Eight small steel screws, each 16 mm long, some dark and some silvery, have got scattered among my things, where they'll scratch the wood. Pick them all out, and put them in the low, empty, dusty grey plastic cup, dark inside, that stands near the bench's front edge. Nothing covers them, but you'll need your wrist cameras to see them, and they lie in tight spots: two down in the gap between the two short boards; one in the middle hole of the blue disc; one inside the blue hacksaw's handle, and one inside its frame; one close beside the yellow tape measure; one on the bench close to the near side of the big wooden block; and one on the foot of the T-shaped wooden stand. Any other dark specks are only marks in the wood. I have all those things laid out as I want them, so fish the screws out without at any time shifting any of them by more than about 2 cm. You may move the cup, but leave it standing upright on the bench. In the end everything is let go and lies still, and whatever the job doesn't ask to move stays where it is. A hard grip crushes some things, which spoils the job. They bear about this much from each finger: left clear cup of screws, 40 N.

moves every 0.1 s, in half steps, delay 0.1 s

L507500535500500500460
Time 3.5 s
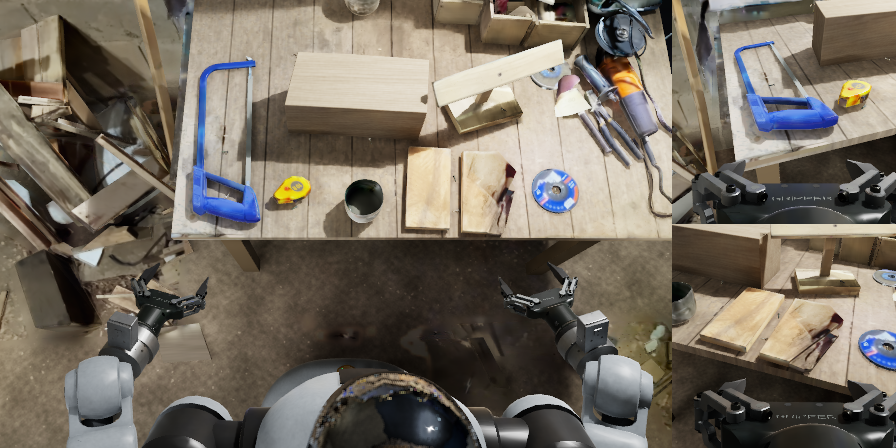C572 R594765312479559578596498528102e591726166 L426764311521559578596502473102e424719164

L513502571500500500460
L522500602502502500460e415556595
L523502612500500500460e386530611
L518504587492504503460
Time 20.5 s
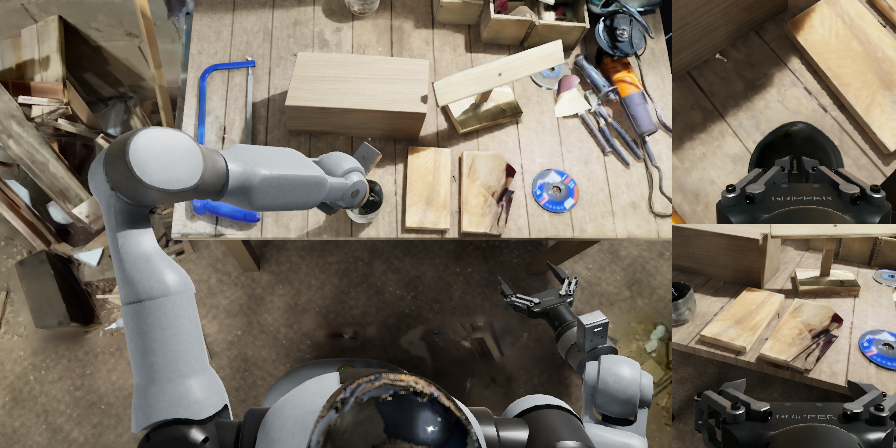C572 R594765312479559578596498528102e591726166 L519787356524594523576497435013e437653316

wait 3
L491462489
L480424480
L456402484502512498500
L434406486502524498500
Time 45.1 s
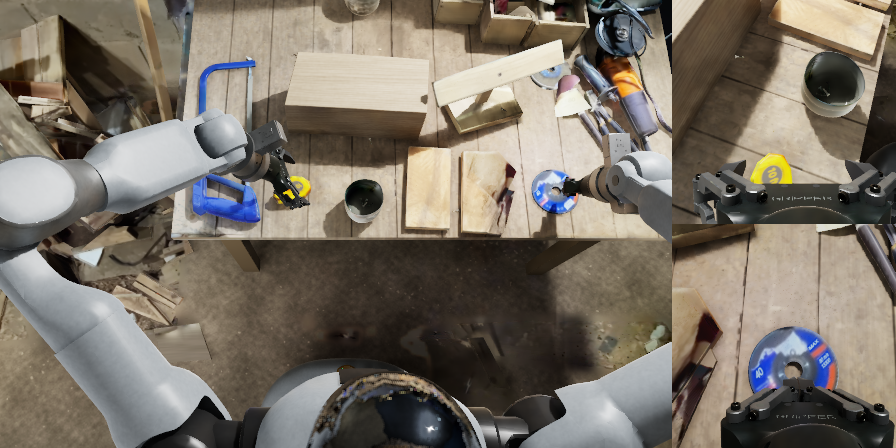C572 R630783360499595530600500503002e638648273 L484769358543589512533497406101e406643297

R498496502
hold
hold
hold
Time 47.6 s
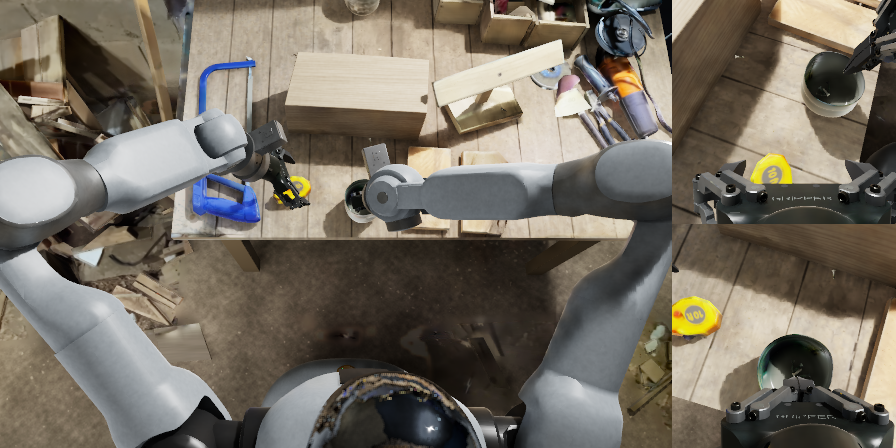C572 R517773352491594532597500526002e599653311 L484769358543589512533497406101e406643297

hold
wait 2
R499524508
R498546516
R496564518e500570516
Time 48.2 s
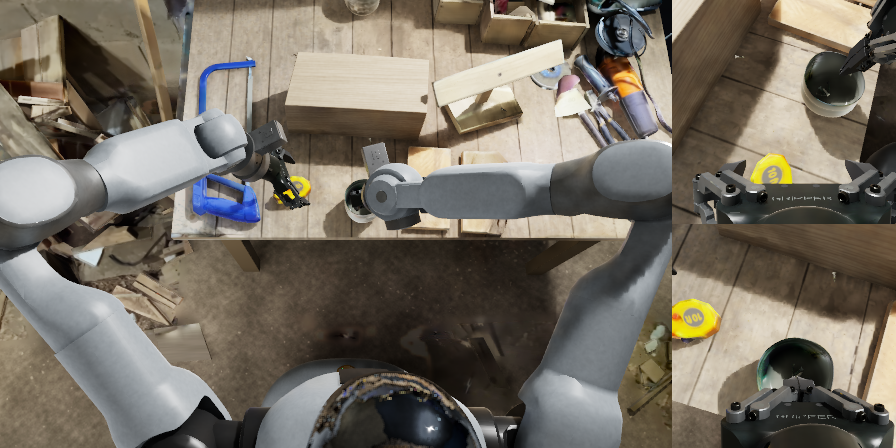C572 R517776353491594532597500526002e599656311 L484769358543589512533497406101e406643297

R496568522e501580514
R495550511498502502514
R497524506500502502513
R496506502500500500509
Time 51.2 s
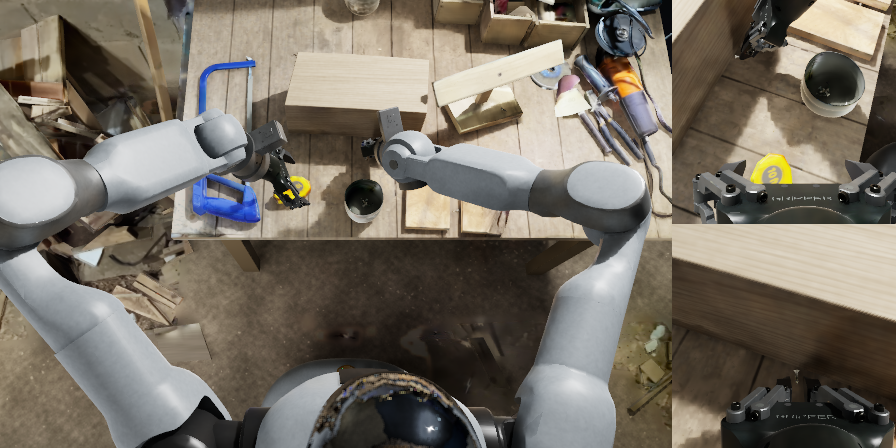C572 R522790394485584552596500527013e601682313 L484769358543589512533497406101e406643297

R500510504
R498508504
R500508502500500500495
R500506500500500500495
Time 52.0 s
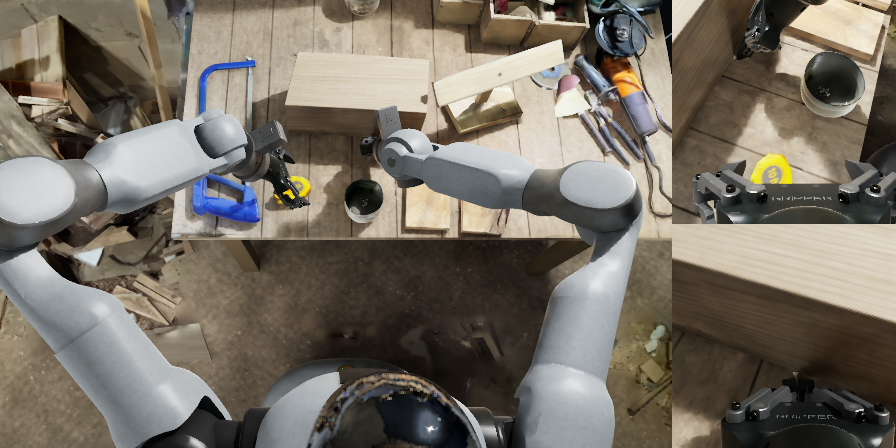C572 R522792396485584552596501527003e599683314 L484769358543589512533497406101e406643297

R507460471e535490485
R509444465
R502462476
R499484492500500502508
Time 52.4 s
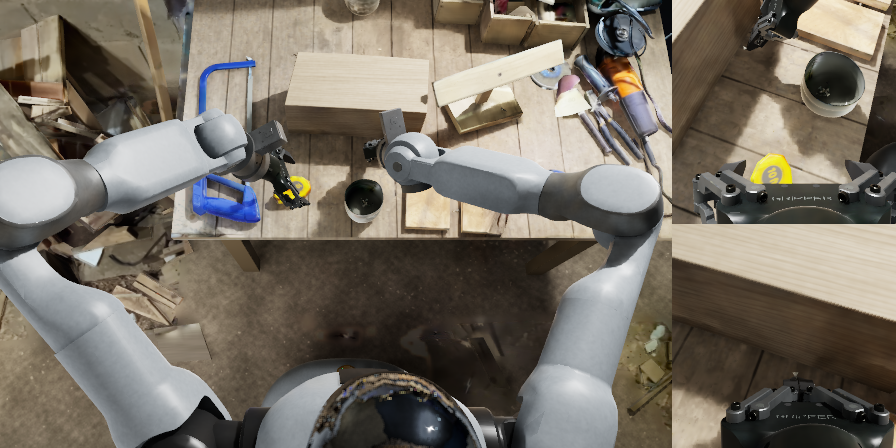C572 R523785391486584552596500527002e605681311 L484769358543589512533497406101e406643297

hold
hold
hold
hold
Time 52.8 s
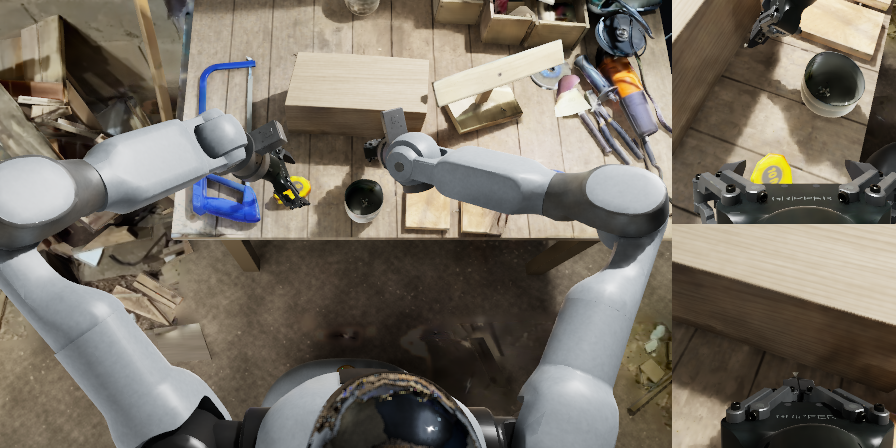C572 R523784390485584552596500527002e606679311 L484769358543589512533497406101e406643297

R502478476496496498500
R504454453494494497500
R490444421489484495500
R478452394483478494500
R472468378481476492500
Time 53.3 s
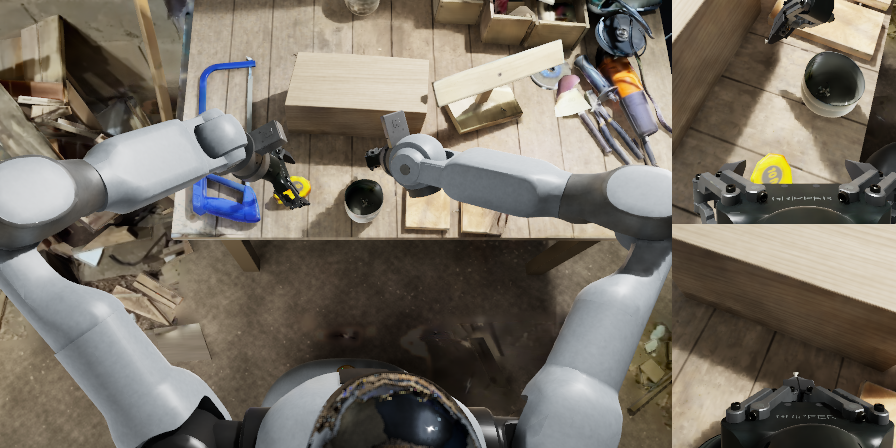C572 R523777378485588545594500533002e610674309 L484769358543589512533497406101e406643297

R472474380483474492500e513476491
R480490395485478493500e507482493
R486500415487482495500
R496504456494490497500
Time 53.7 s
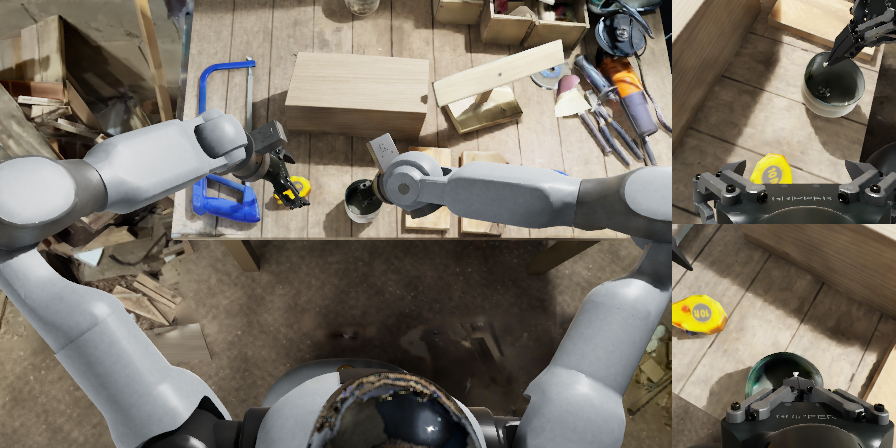C572 R518773356483593531588500547002e612669307 L484769358543589512533497406101e406643297

R499502486
hold
hold
R499522508
R495542515
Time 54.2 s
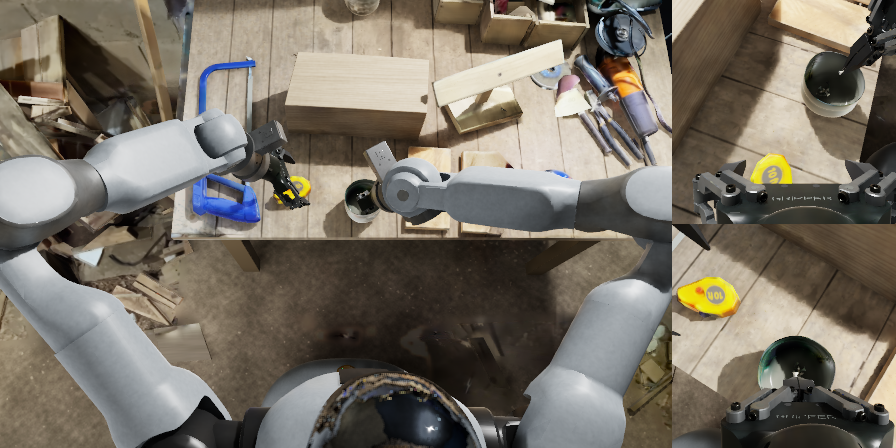C572 R518774352483594529587500550002e612669307 L484769358543589512533497406101e406643297

R491564515
R488570519e462520522
R493550513498500498514e468502519
R501526508500500498512
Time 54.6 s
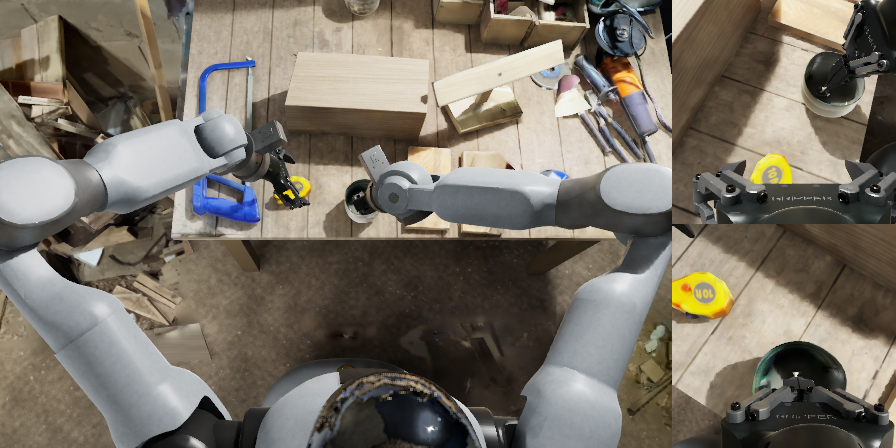C572 R516784355482594529587501550002e608673310 L484769358543589512533497406101e406643297

R499506506500500500509
Re494492503
hold
hold
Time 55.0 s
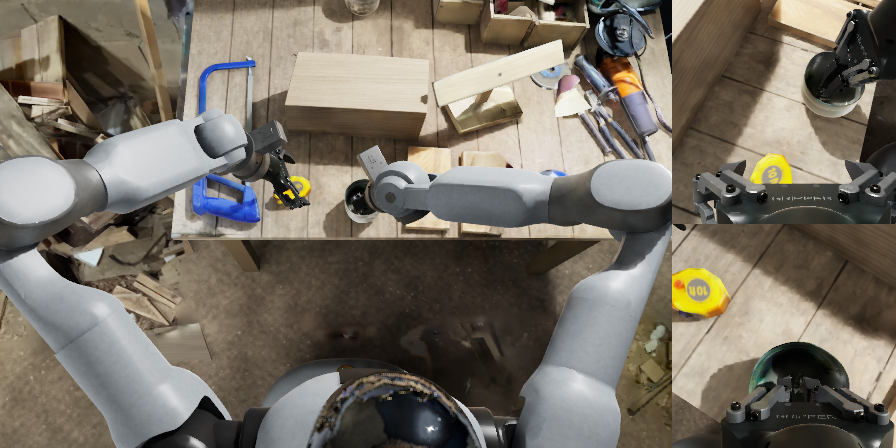C572 R516787356483594529587500550013e605673311 L484769358543589512533497406101e406643297

hold
hold
R507462487
R514424477
R539398486504496502500
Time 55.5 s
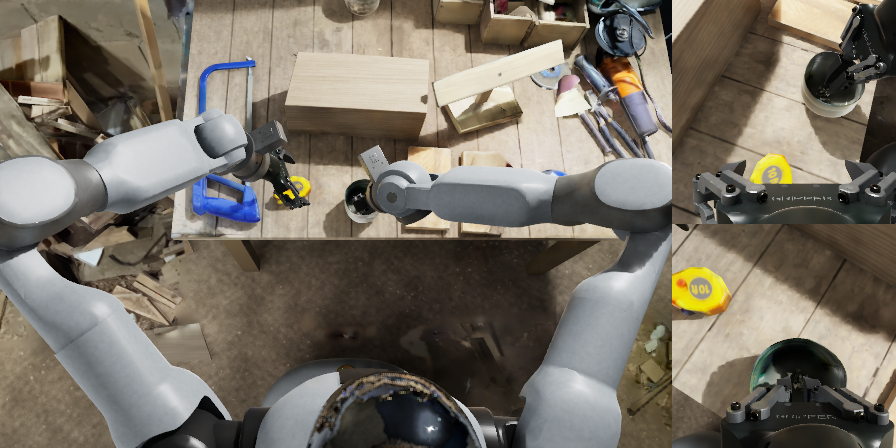C572 R517783355484595528587500550013e607670309 L484769358543589512533497406101e406643297

R558398498506490503500
R592440533507490505500
R608480560507490505500e572478437
R626506572504492504500e559486444
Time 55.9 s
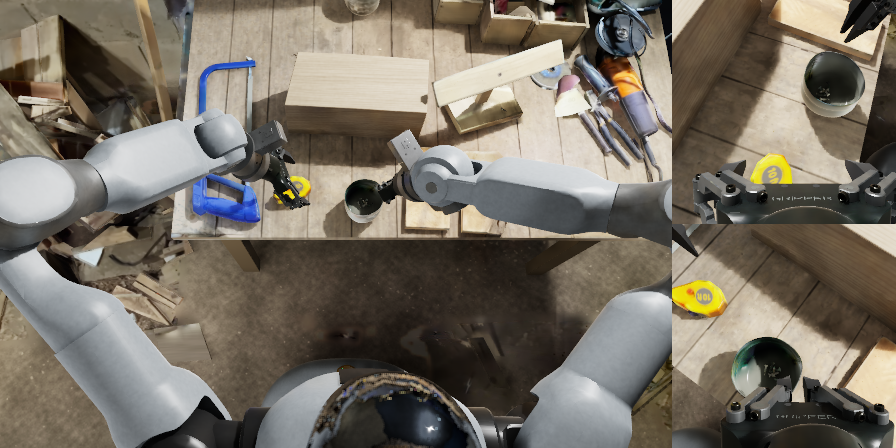C572 R529768357478593531583501556013e621661299 L484769358543589512533497406101e406643297

R628504576504492504500
R628506578504494504500
R628508578506494503500
R628506576506492503500
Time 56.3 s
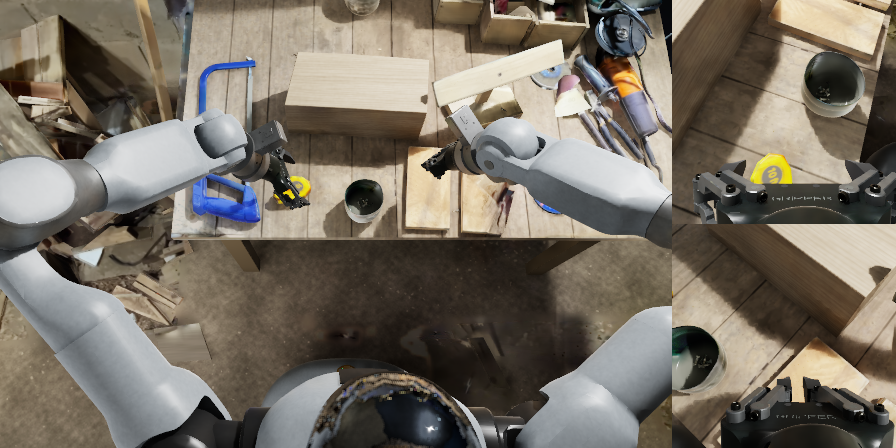C572 R552768372472591532577502563013e630661290 L484769358543589512533497406101e406643297

R628506578506492503500e503488492
R630504580506494503500e494490505
R632506582506492501500
R630506582506492503500
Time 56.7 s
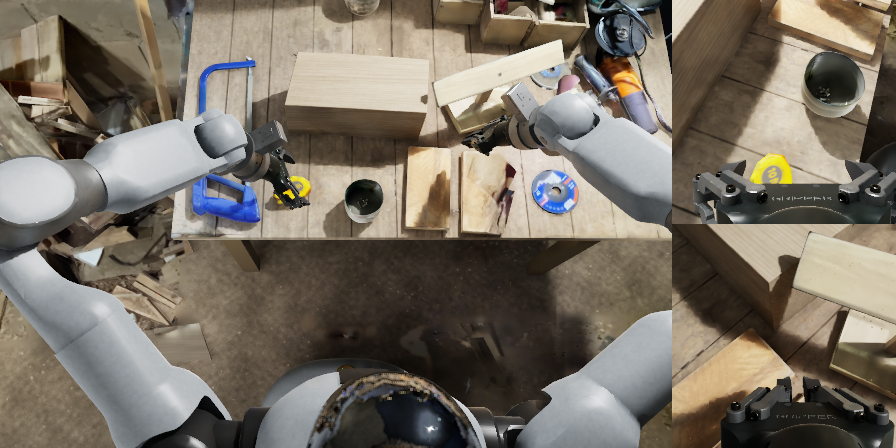C572 R575769386466588533572502570013e631661289 L484769358543589512533497406101e406643297

R630510580506492503500
R632512580506494501500
R630514582506494501500
R585534568504496500500e447590555
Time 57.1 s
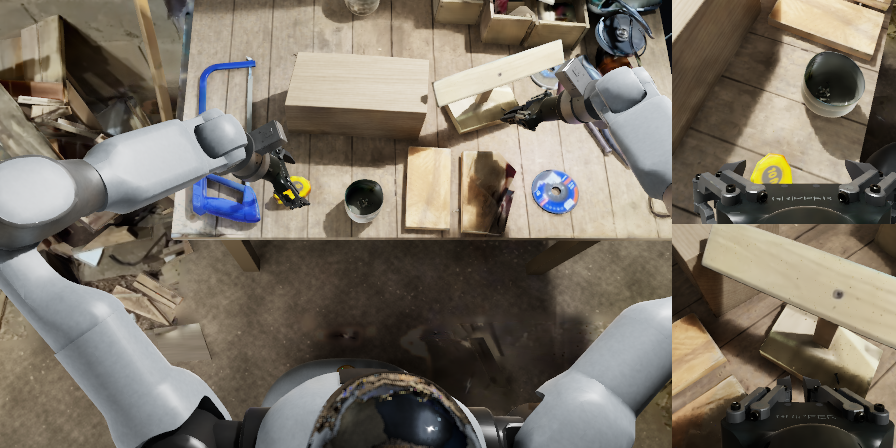C572 R598770401459585533565502576013e626668295 L484769358543589512533497406101e406643297

R542554556504498498500e441596550
R503538530
R505516512
R509496505
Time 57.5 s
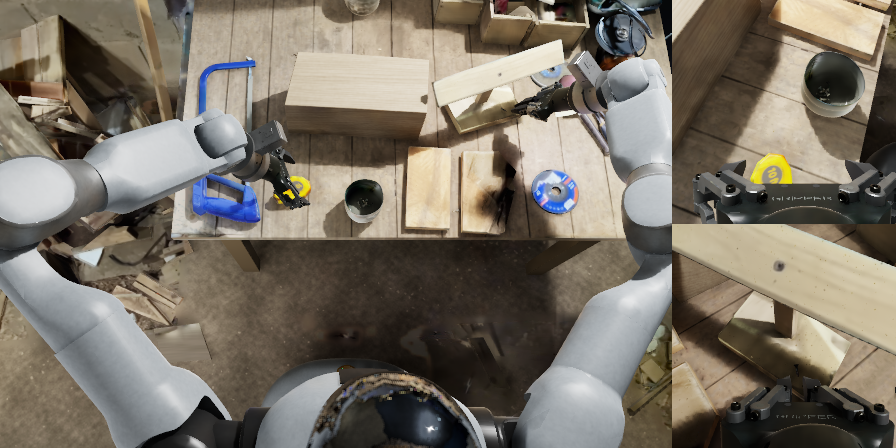C572 R605778409458585533563501578013e617681304 L484769358543589512533497406101e406643297

hold
hold
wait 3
R490520503
R481538508
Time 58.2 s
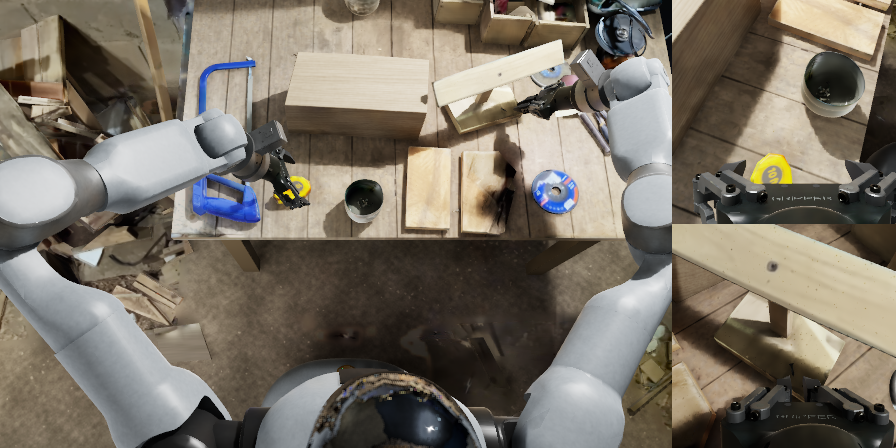C572 R606777410458584534564500577013e616682304 L484769358543589512533497406101e406643297

R481542508
R487532511
R495518511
R497514506
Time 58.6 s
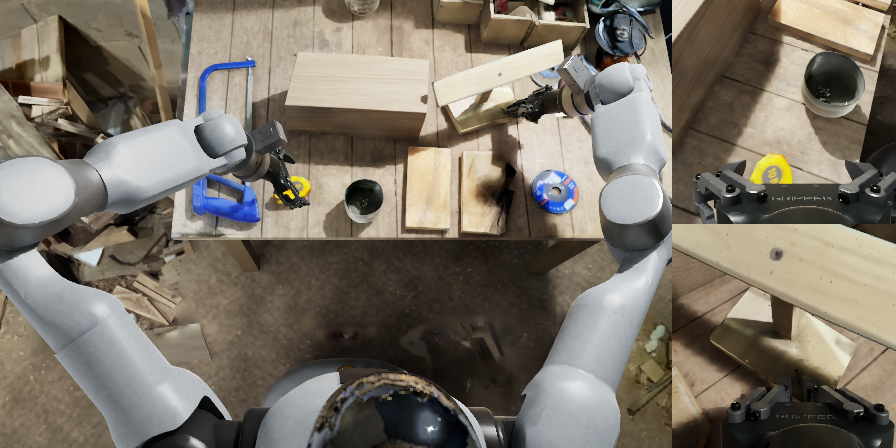C572 R602784412458584534563501577013e612688307 L484769358543589512533497406101e406643297

R500508504
R500506504
R500506502500500500495
R500508500500500500495
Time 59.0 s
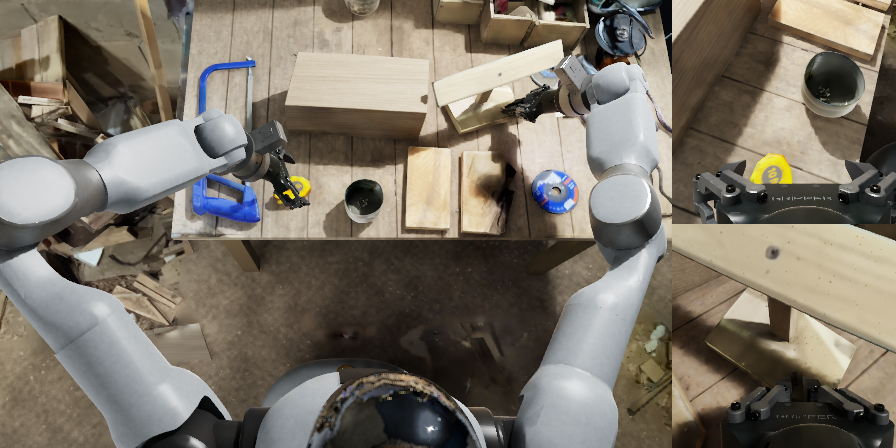C572 R602785413458584534564500577012e610690307 L484769358543589512533497406101e406643297

R500508498500502498495
R500508498500502498495
R505496489498500500495
R515484487
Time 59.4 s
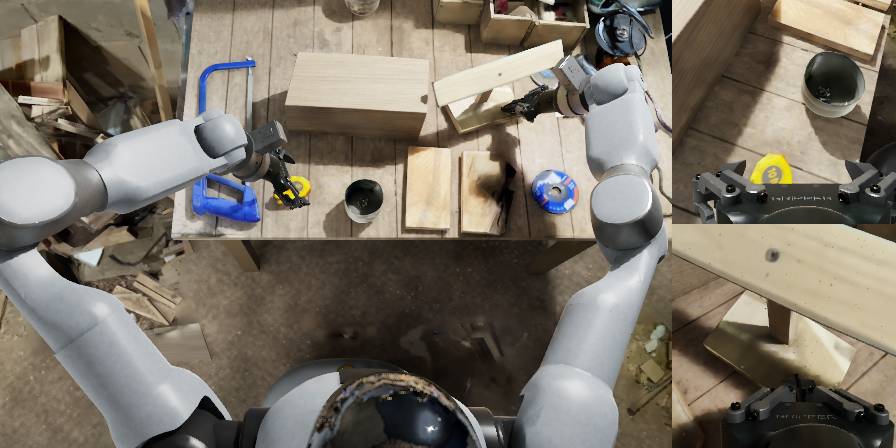C572 R601785413458584535564500577004e611689307 L484769358543589512533497406101e406643297

R526462479
R532442479
R523460486500500498508
R508486495
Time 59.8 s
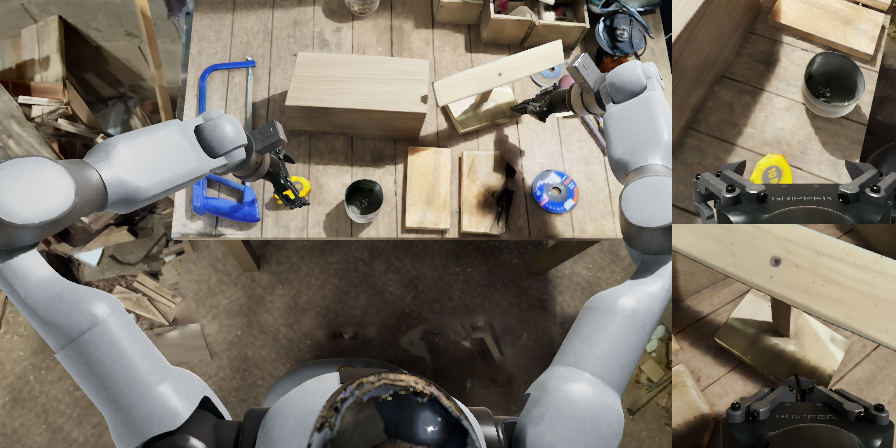C572 R605778410458584534564500577004e617682304 L484769358543589512533497406101e406643297

R500502496
hold
hold
R504500500
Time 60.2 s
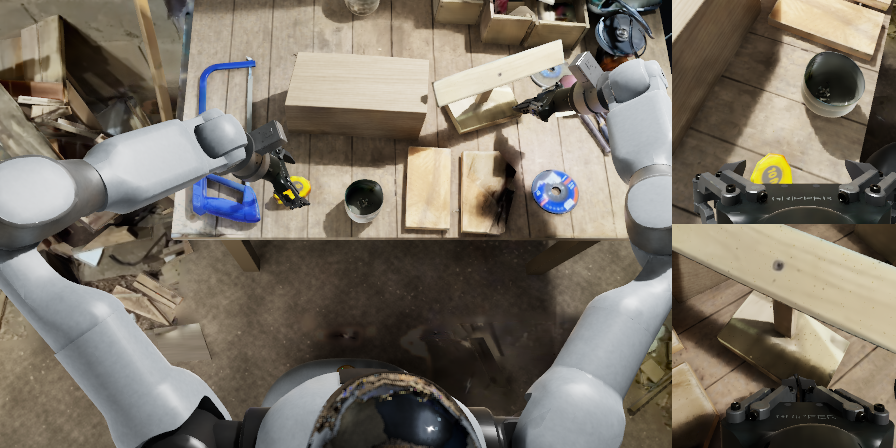C572 R605777409458584534564501577004e618681303 L484769358543589512533497406101e406643297

hold
hold
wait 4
R492480481
R484458459
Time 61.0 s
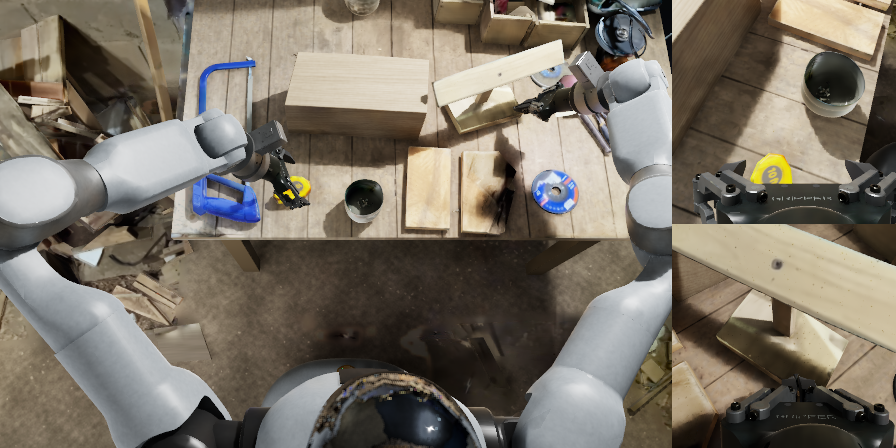C572 R606777409459585534564500577004e619679302 L484769358543589512533497406101e406643297

R438462440500494500500
R395482430498490500500
R368498420496488500500
R374498424496490500500e533490463
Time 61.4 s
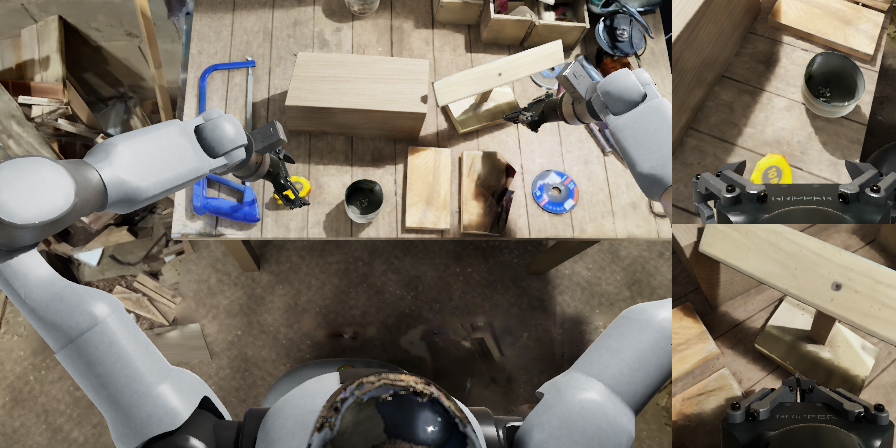C572 R597772400460585534563499577004e628669294 L484769358543589512533497406101e406643297

R376500424496490500500e527500469
R370496428498492500500
R372498426498492498500
R374494426498490500500
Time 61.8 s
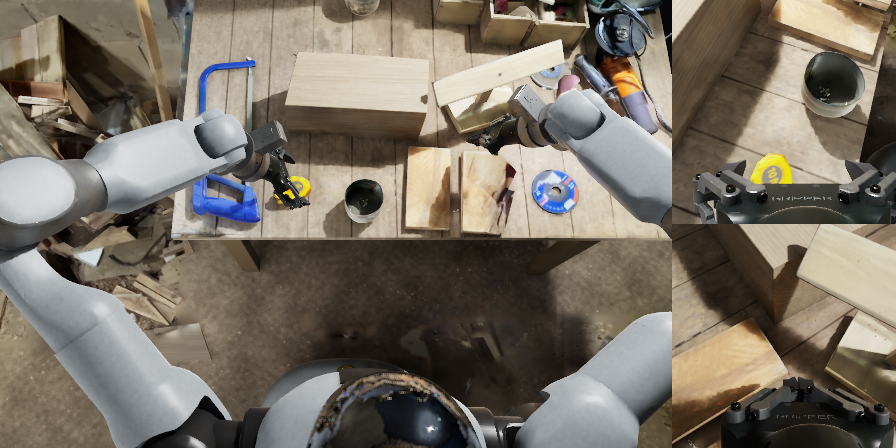C572 R572772384461587530560499580002e633667288 L484769358543589512533497406101e406643297

R378496425496490500500
R378498427496492498500
R376498428498490498500
R376500424498490500500
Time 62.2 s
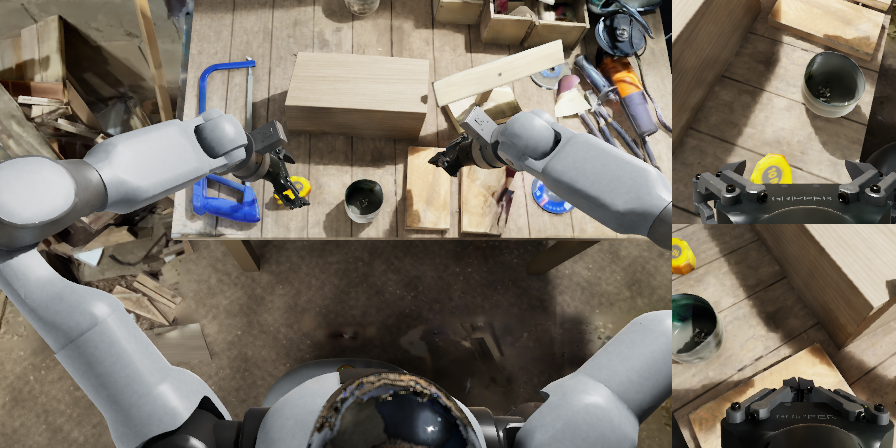C572 R550772371461588527556499583002e631666290 L484769358543589512533497406101e406643297

R380504423496492498500
R378504423496490498500e456492544
R397506434498490500500e454486543
R423508447500492498500
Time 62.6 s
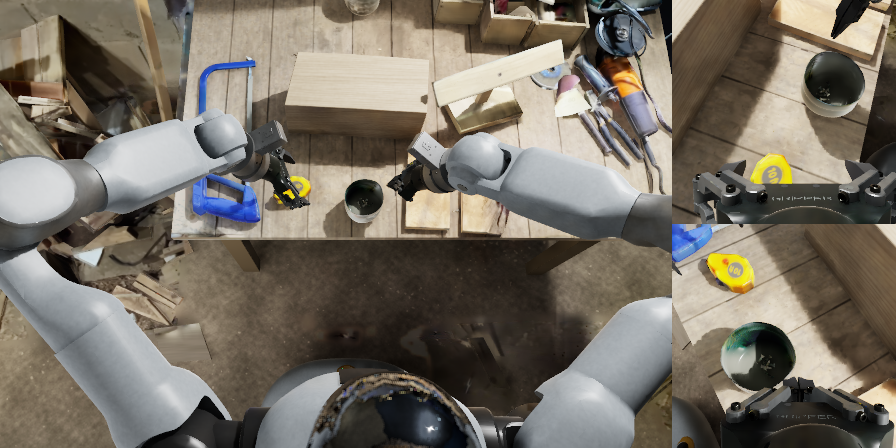C572 R527773357461589524552500585002e626666296 L484769358543589512533497406101e406643297

R461506472
R481502486
hold
hold
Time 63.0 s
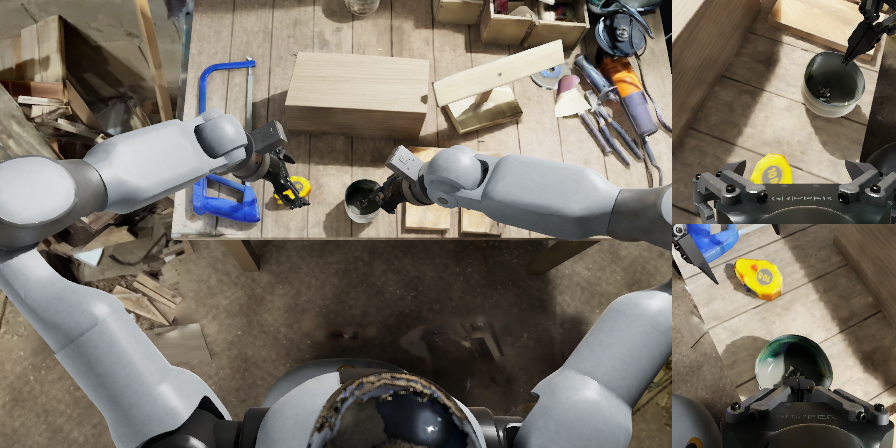C572 R520773352461589523550500587002e622665299 L484769358543589512533497406101e406643297

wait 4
R532500499497488494514
R562502498497474486510
R595500507498468480506
R603500504500464478500e487426491
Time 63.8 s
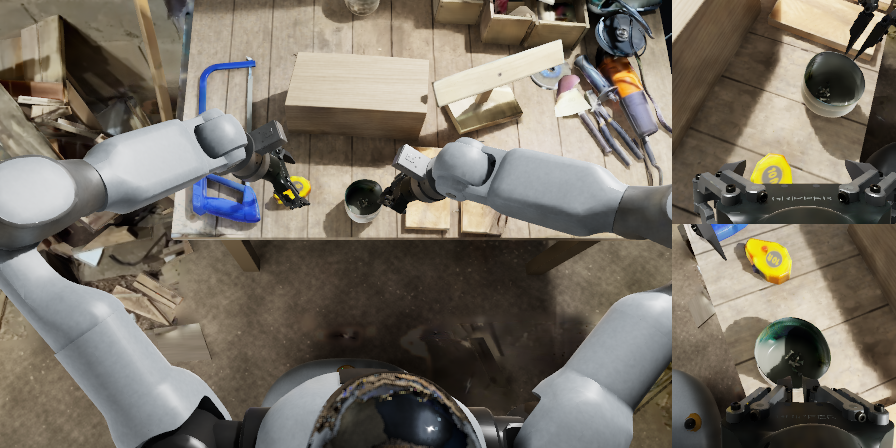C572 R527774351464592516538499593012e622661299 L484769358543589512533497406101e406643297

R607500506500462476500e479422494
R609500504498460474500
R607500504498462476500
R607500504498462476500
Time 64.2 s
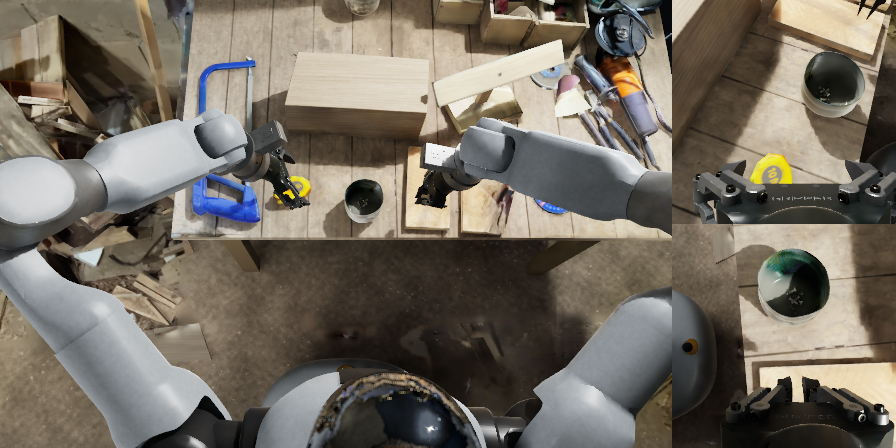C572 R548774351477597506509496600012e619649297 L484769358543589512533497406101e406643297

R605506502498460476500
R603512502498460476500
R572534499498472482500
R542550500499482488500e494526517
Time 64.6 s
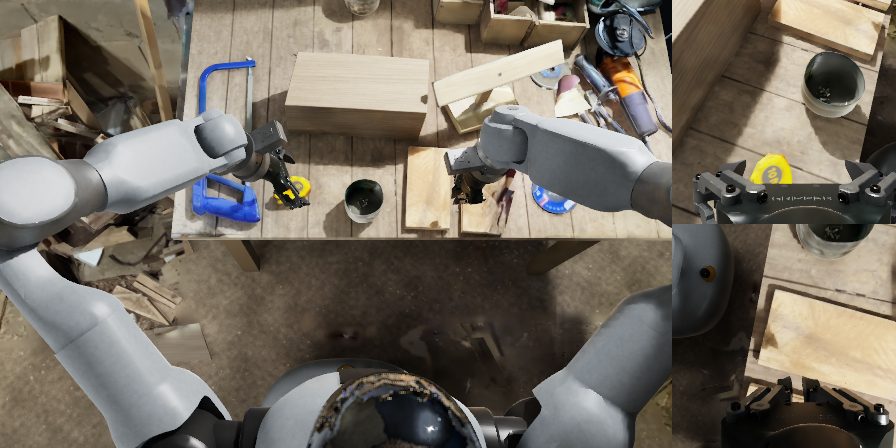C572 R567777351492600500481498598012e616644297 L484769358543589512533497406101e406643297

R518536494497490494500e501526512
R503514494
hold
hold
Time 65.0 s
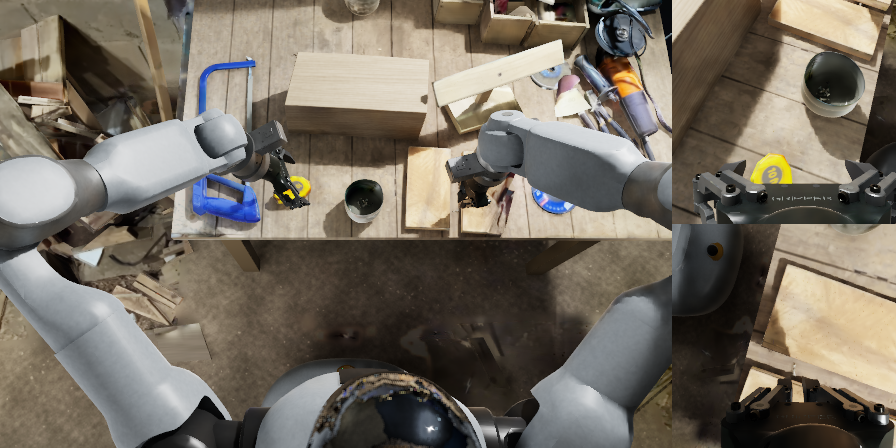C572 R571782351496600499475500597012e615647299 L484769358543589512533497406101e406643297

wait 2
R500520498
R498542496
R498546496
R498536498
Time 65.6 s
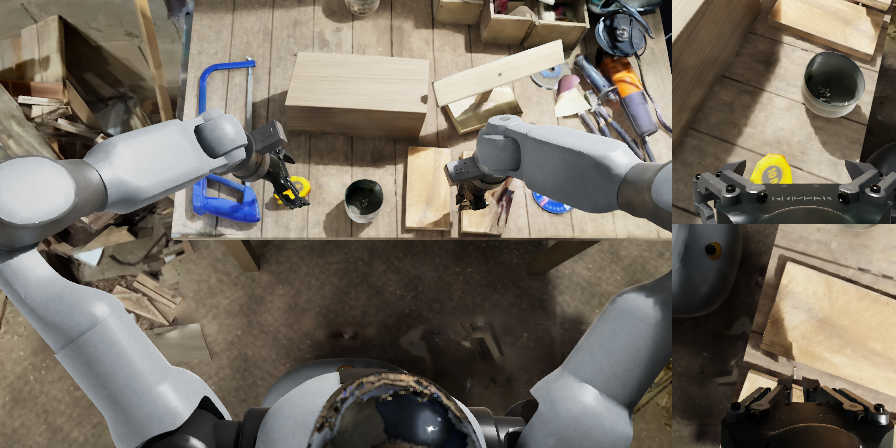C572 R571787350496600499475500597012e615650301 L484769358543589512533497406101e406643297

R500522500
R500516500
R498510500
R498508500e504512500
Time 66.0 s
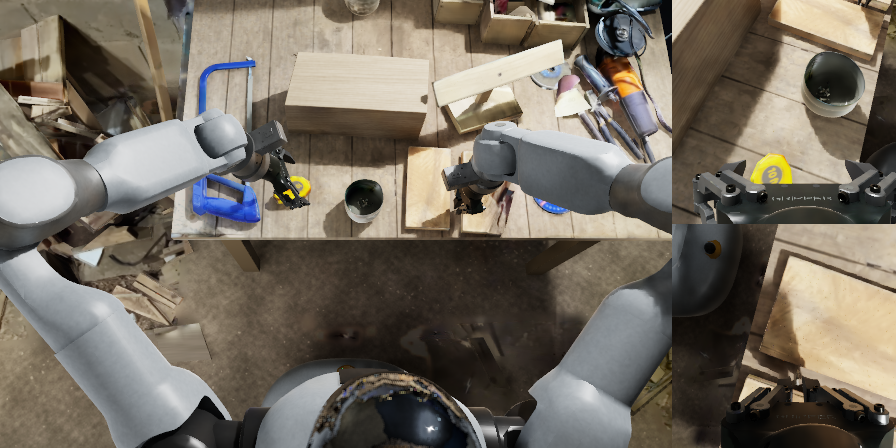C572 R571791350496600499475500597012e614653302 L484769358543589512533497406101e406643297

R498506500500500500495e506510499
R500506500500500500495
R502506500500500500495
R502504500500500500495
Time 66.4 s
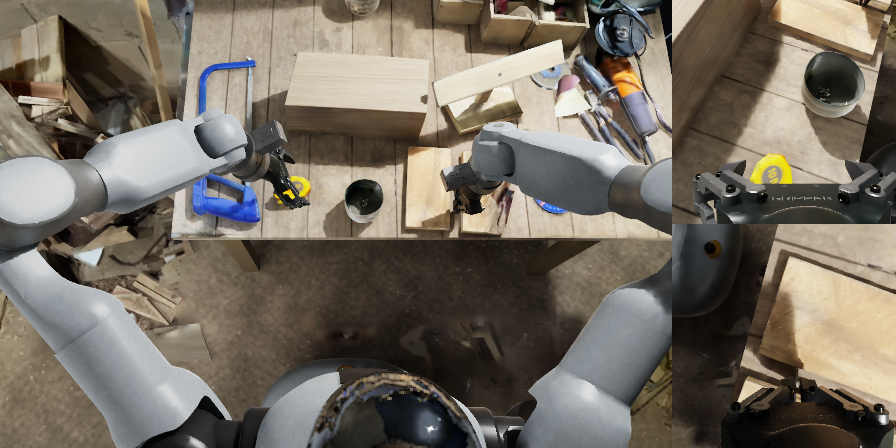C572 R570792350496600498474500597005e614654302 L484769358543589512533497406101e406643297

R502492500
R502478502
R504452502
R504432502
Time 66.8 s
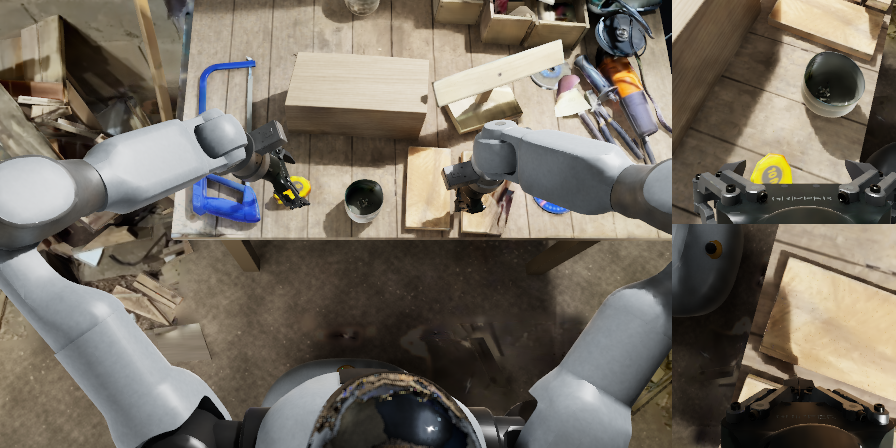C572 R571789350496600498474501597001e615652301 L484769358543589512533497406101e406643297

R502454502502500500508
R500484502e511496491
Re508508497
hold
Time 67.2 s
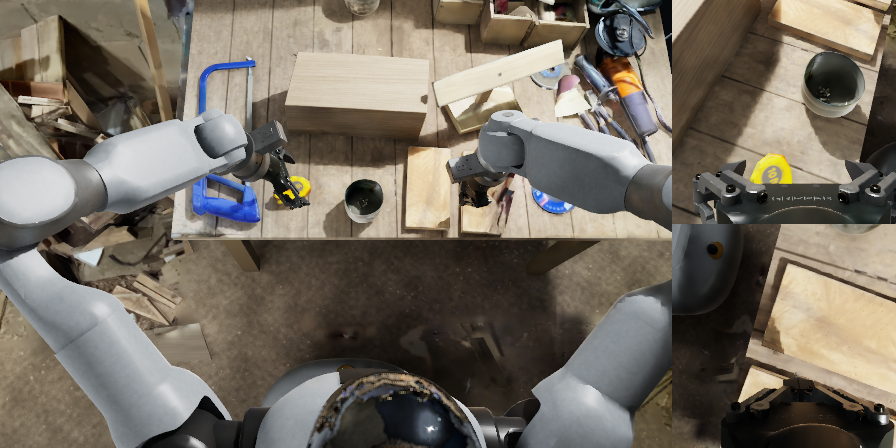C572 R571782351496600499474500597002e617648299 L484769358543589512533497406101e406643297

hold
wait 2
R486476499500506504500
R472450501501514508500
R438450508504526516500
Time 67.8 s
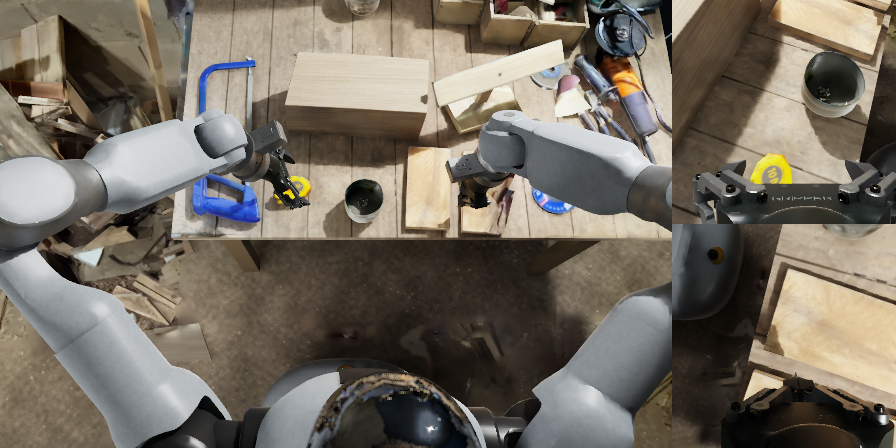C572 R569780350494600499478500597002e618649298 L484769358543589512533497406101e406643297

R412468508504536522500
R400486502504540524500
R400492500502540524500
R397494498502538524500
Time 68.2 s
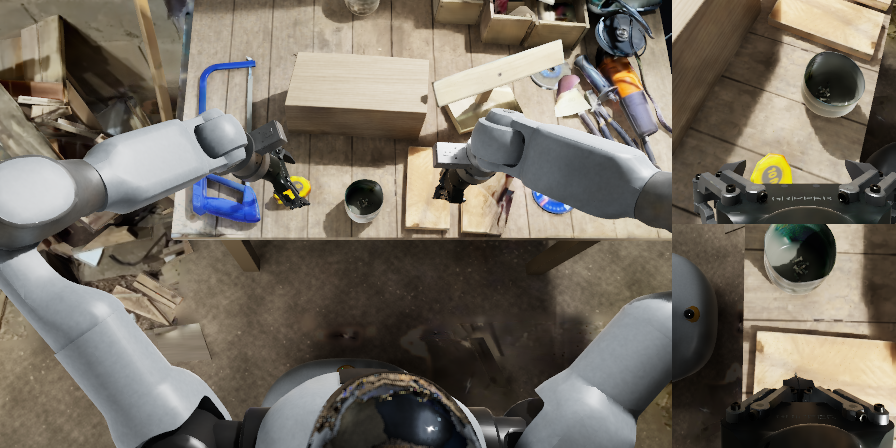C572 R552774352480598505505496600002e621651296 L484769358543589512533497406101e406643297

R400494502502540522500
R397496498502540524500
R397500498504538524500
R411506495502534520500e490534517
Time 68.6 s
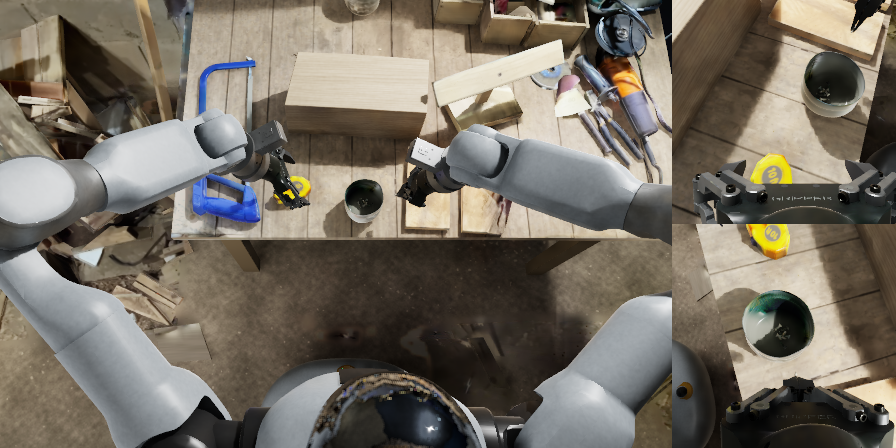C572 R532772353467593516535497593002e623660297 L484769358543589512533497406101e406643297

R419508494500528518500e480520522
R456504498501514510500
R483504496
hold
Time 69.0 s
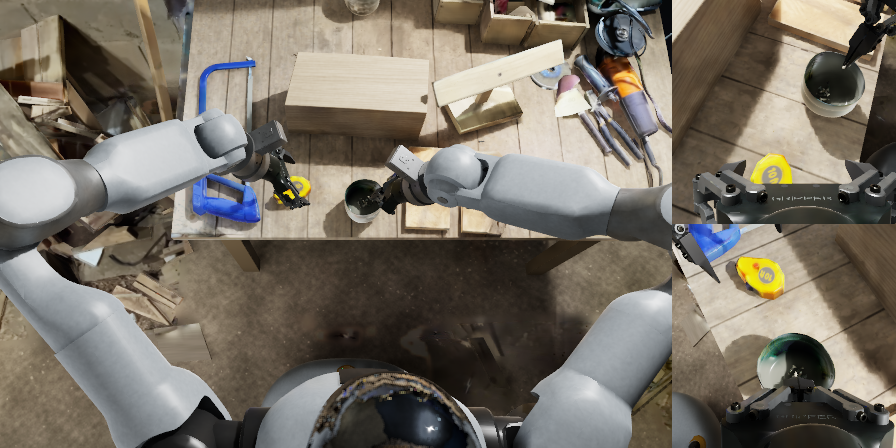C572 R520774352461590521550501587002e621666300 L484769358543589512533497406101e406643297

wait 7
R491522507
R479546512
R475564512
R475568514e446508539
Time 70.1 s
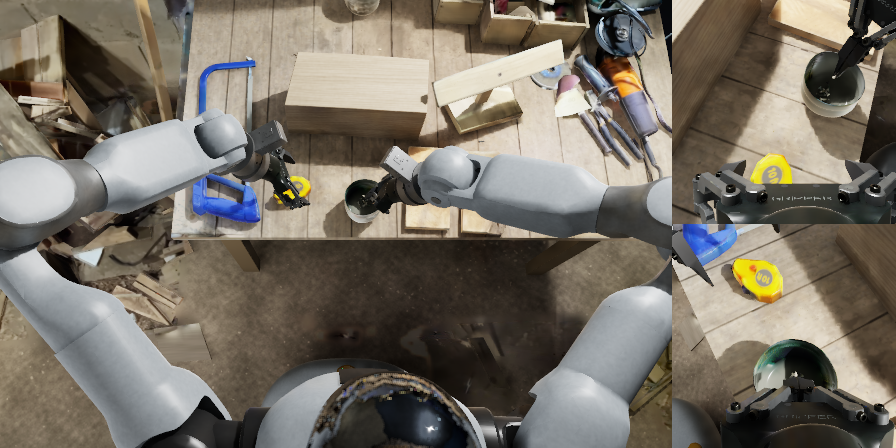C572 R517779354461589522550501586002e618668303 L484769358543589512533497406101e406643297

R485548509500500498514e451488531
R497524506502500496512
R501506506502500498509
hold
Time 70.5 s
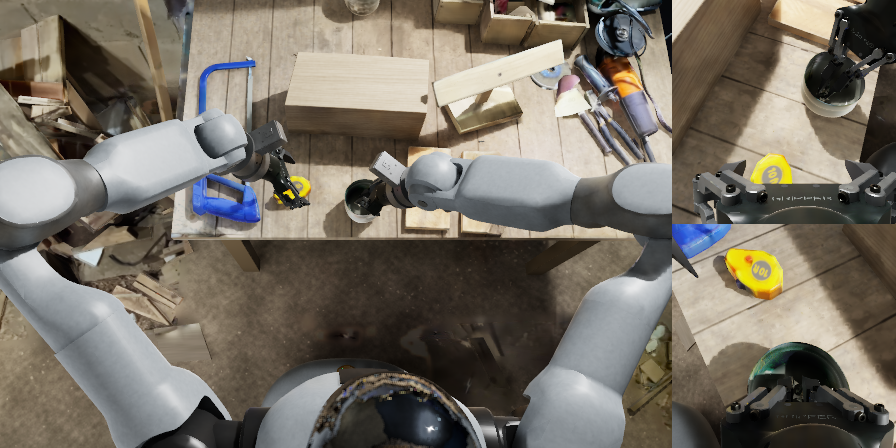C572 R514787356461589522551500586012e611669307 L484769358543589512533497406101e406643297

hold
hold
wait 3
R515468492
R529436483
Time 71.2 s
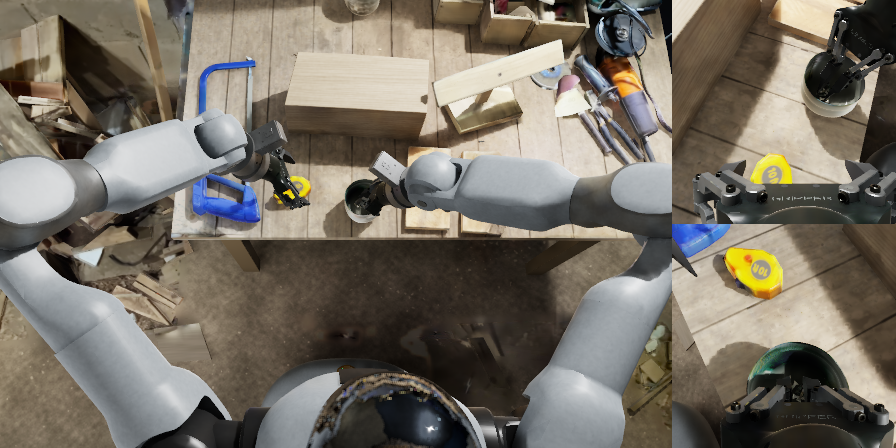C572 R514786355462590522550500586013e612667307 L484769358543589512533497406101e406643297

R553408489502502502500
R565400490502504504500e556420438
R592434519502506502500e550436439
R607470546502506502500
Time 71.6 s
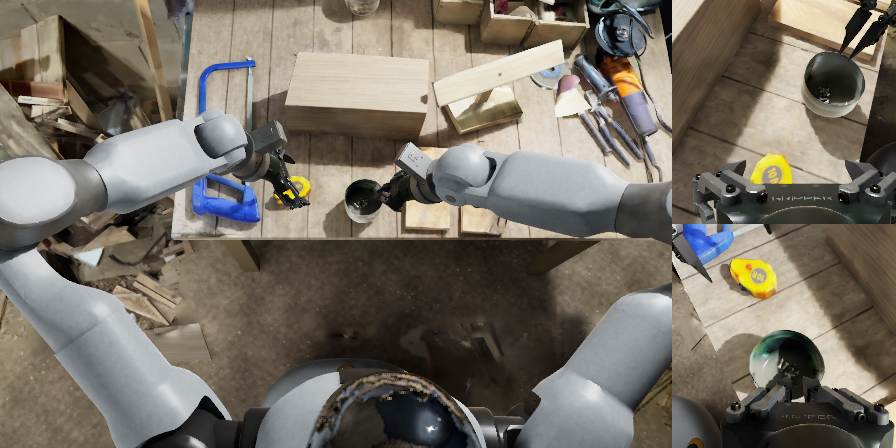C572 R525770354460589523551500586013e621657298 L484769358543589512533497406101e406643297

R621496563502508502500
R621498567502508502500
R619498567502510502500
R621498569504510502500
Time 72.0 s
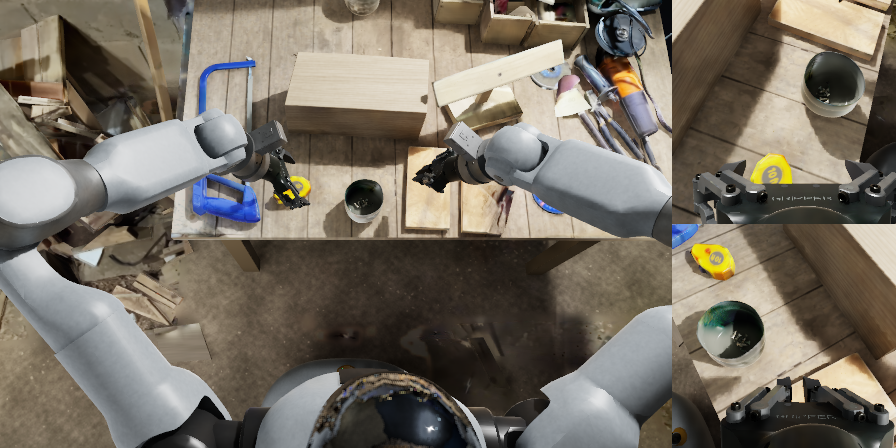C572 R546769364460588525554501584013e629655289 L484769358543589512533497406101e406643297

R621498567504508504500
R621498567502508504500
R623500568502510502500
R623502568504510500500
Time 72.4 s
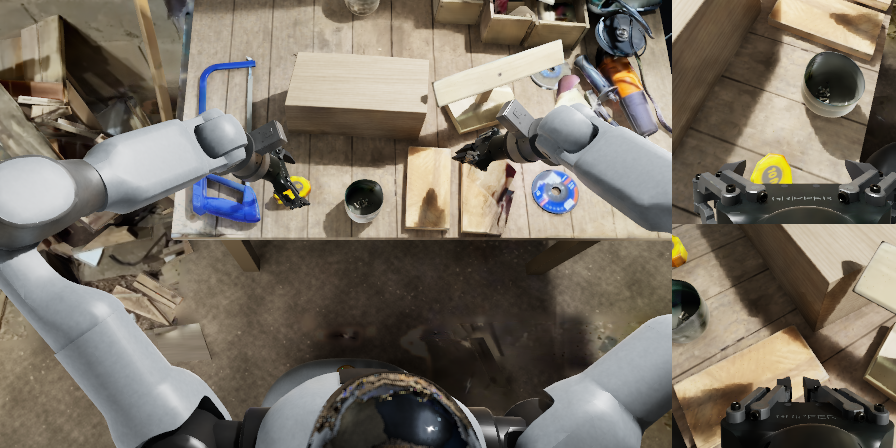C572 R569768376458586528557501582013e633656286 L484769358543589512533497406101e406643297

R623502566504510502500
R623502565502508502500e505540506
R627504562502508502500e501548512
R621502565502510504500
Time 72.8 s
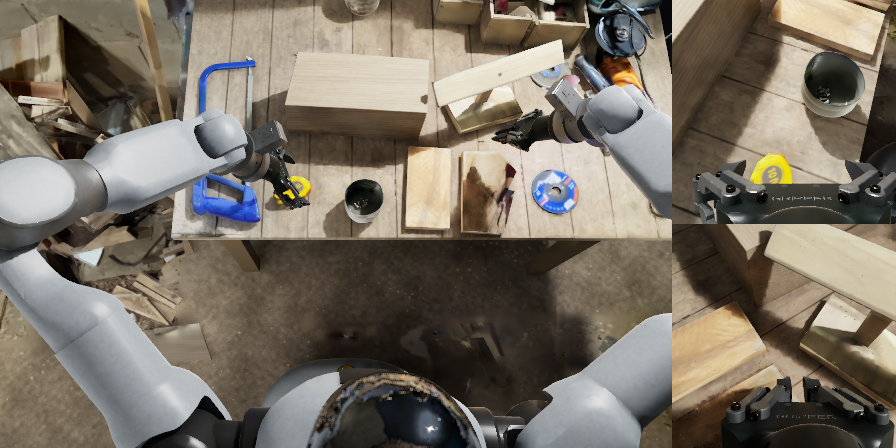C572 R589769387459586530560500580013e633660287 L484769358543589512533497406101e406643297

R605508552502510500500
R583508544504508500500
R544504522
R519502508
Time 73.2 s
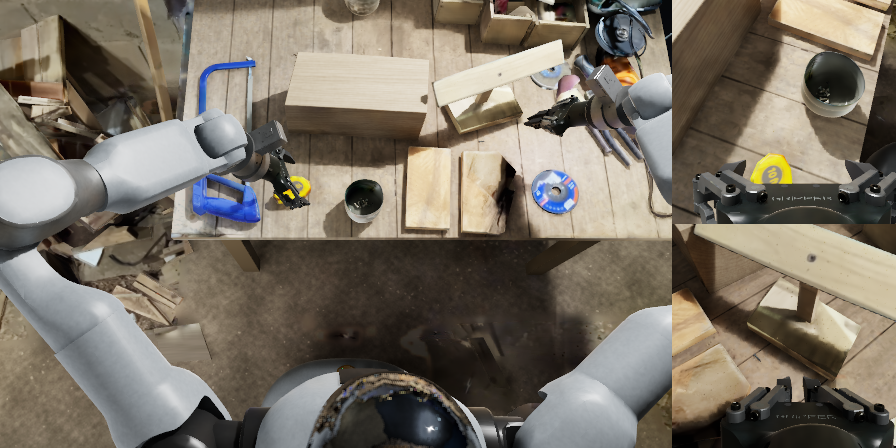C572 R610770397459584534564500577013e630668291 L484769358543589512533497406101e406643297

hold
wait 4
R482512498499480494500
R463526494501460488500
R455534492503452486500
